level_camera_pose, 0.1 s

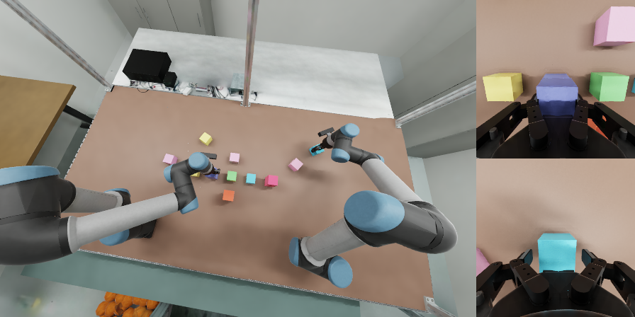R 565 907 326, 0 100 1, 93 0 36, 85. L -170 852 151, 1 100 0, 99 -1 -13, 50. Camera 959, 0 96 27, 100 0 0
R641727332500600501593500536085 L458713288501600500599499487050

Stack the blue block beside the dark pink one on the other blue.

R641730331500600500593500536081 L457715288500600500599500487017
